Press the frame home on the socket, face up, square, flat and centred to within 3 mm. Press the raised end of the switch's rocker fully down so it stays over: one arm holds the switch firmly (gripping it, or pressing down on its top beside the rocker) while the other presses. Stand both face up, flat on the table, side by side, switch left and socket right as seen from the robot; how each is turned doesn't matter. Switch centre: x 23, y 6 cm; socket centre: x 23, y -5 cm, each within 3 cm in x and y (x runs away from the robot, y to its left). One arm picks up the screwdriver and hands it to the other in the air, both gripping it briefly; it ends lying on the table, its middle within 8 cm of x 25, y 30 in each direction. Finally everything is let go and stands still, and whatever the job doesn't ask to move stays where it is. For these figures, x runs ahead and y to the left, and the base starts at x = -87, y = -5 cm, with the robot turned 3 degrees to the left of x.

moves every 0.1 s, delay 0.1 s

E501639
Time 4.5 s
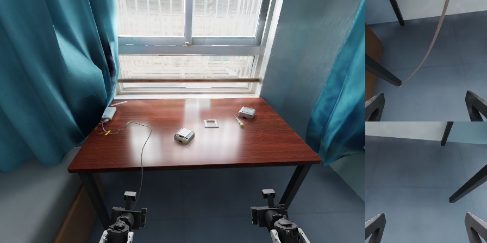C533 R589689364508561579599487499089e579658213 L445692363493562578599512499089e453658212 E500536

R498498501 L499498501 E501640
R498498501 L499498501 E501592
R498499501 E501521
R498498501
R498491501e500493501 L500492501e500493501
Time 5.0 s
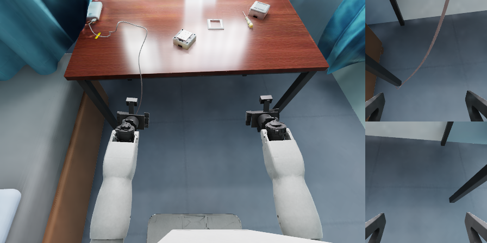C561 R586684363507561579599487501089e578652212 L442687361492562578599512501089e453652210 E500561

R499485501e500486501 L500486501e500486501
R500480501e499480501 L500480500e500480500
R499478501e500478500 L500478500e500478500
R499478500e500478500 L500478500e500478500
R499477500e499478500 L500478500e500478500
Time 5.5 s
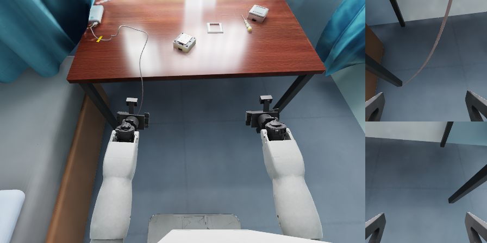C561 R587680362508561579599487499089e577648211 L443683361493562578599512499089e451648211 E500561

R499477500e500478500 L500478499e500478500
R499477501e500478500 L499478500e500478500
R499478500e500478500 L500478500e500478500
R500477500e500478500 L500478500e500477500
R499478500e500477500 L500478500e500477500
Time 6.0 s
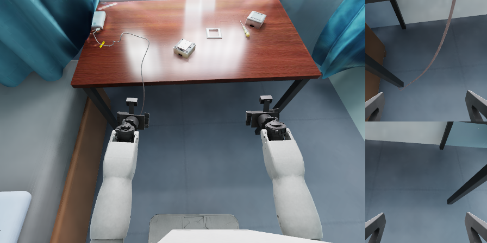C561 R589679363508561579599487500089e580648212 L445682362493562578599512500089e454648211 E500561

R499477501e500477500 L500477500e500477500
R499477501e499478500 L500477500e500478500
R499477500e500478500 L500478500e500478500
R500478500e500478500 L499478500e500478500
R500478500e500478500 L500478500e500478500
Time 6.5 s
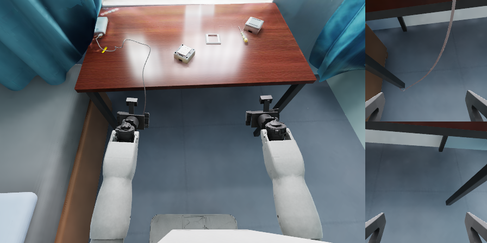C561 R588680362509561579599487499089e578649211 L444683362493562578599512499089e452649212 E500561

R499477500e499478500 L500478500e500478500
R499477501e499478500 L500478500e500478500
R499478501e500478500 L500478500e500478500
R499477500e500478500 L500478499e500478499
R499477500e499478500 L500478500e500477500
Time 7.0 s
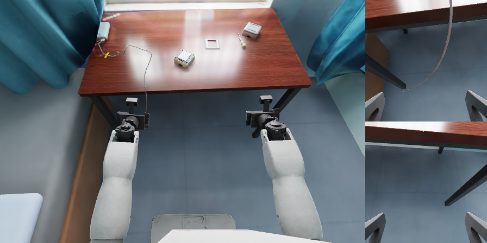C562 R587682359508561579599487500089e578651208 L443685357493562578599512500089e452651207 E500561

R499477500e499477500 L500478500e500477500
R498477500e499477500 L500477500e500477500
R499478500e500478500 L500477500e500478500
R499478501e500478500 L500478500e500478500
R499478501e500478501 L500478500e500478500
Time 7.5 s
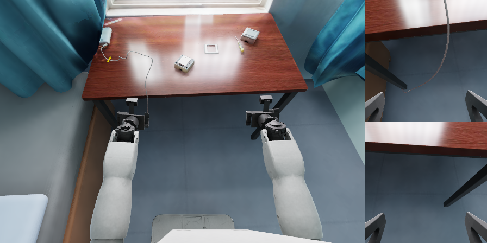C561 R588683362507561579599487501089e581652210 L445686359492562578599512501089e455652208 E500561

R500477500e500478500 L500478500e500478500
R500477500e500478500 L500478500e500478500
R500478500e500478500 L500478500e500478500
R499478500e499478500 L500478500e500478500
R499479500e499479500 L500479500e500479500
